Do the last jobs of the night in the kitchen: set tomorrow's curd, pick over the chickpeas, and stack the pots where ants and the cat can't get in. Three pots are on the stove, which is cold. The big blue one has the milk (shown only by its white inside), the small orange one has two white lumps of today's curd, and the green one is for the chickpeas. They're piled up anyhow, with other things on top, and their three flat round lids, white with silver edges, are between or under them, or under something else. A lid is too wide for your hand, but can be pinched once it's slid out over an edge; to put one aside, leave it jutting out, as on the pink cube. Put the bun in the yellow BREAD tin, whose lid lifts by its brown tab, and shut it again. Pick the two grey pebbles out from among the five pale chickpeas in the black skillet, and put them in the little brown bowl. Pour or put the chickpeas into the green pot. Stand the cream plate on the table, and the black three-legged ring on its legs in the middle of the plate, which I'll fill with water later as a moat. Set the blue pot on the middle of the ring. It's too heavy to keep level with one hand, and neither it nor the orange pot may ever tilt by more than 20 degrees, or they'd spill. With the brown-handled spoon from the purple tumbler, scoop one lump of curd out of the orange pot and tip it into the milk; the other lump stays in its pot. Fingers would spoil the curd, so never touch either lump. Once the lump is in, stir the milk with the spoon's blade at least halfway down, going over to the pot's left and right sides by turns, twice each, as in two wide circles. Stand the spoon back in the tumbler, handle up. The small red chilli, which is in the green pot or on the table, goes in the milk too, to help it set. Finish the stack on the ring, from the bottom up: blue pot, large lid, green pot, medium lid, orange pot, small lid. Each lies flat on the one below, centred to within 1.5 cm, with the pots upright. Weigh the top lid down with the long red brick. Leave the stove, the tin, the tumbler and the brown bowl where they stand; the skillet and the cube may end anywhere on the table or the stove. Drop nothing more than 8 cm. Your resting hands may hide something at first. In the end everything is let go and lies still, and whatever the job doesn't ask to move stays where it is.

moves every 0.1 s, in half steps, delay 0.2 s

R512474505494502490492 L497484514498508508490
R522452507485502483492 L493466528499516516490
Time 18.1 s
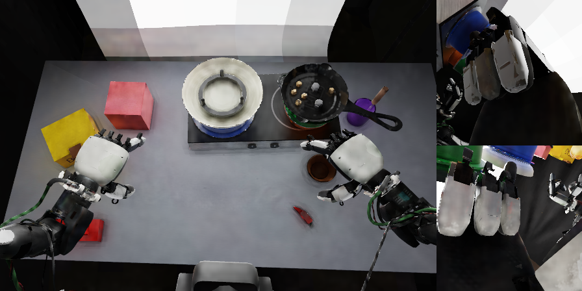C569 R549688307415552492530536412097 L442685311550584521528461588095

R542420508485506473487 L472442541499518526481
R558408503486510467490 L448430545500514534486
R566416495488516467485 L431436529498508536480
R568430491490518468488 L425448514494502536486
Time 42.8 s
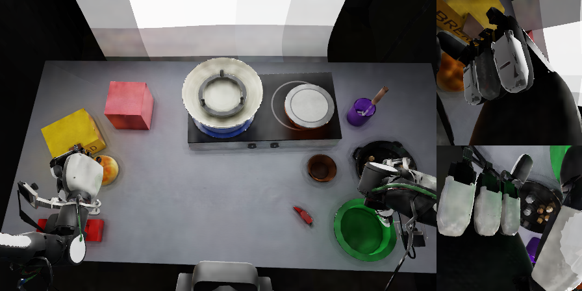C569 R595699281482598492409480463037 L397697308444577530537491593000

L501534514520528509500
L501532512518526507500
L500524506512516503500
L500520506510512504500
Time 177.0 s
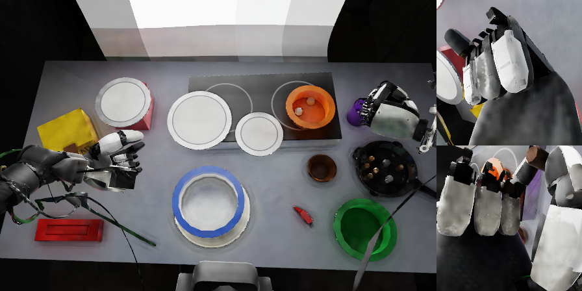C569 R593682352504579561600500493012 L446681324558516580491599487023

R500476500
R500452500
R502428502
R506418506
R508422504
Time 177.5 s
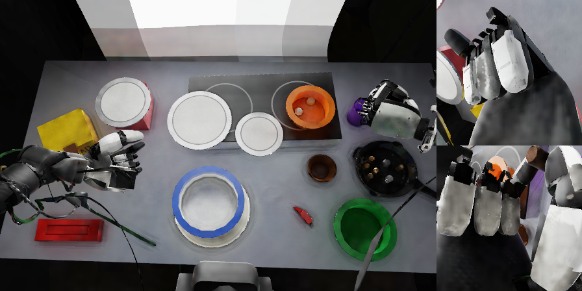C569 R592678352504580560600500494012 L446681324558516580491599487023

R506426502
R486438499502502496491
R468448498504502494491
R452448494502500494491
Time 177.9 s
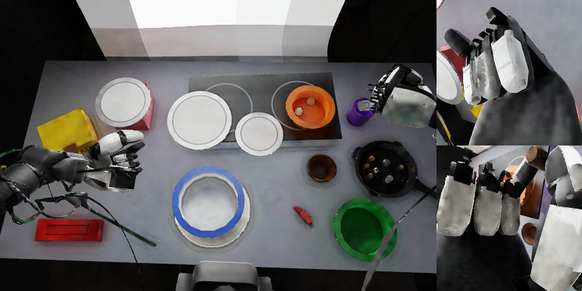C569 R592665353505580560600500493012 L446681324558516580491599487023

R446442495502500494491
R442440495504502494491
R444440495506502494491
R440452495508502492491
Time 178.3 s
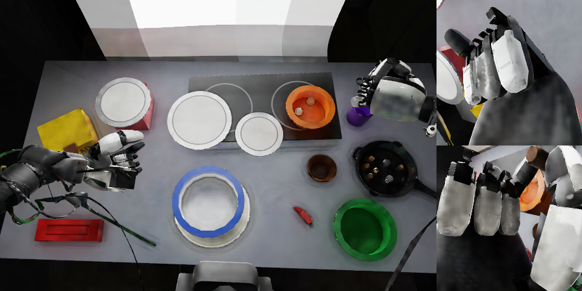C569 R580655351508581559600495492012 L446681324558516580491599487023

R432462495506502490491
R440474495504500492491
R438486495506498492491
R440504493502502494491
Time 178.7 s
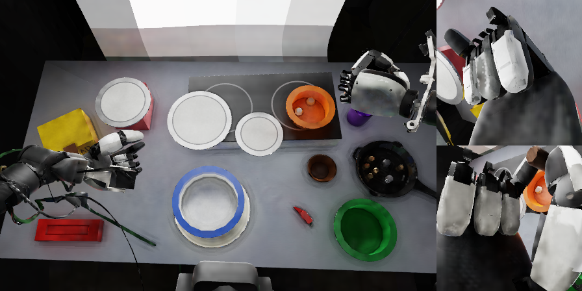C569 R570649351513580559599491490012 L446681324558516580491599487023

R442508493502500494491
R450506494
R470502497502500498491
R476504499
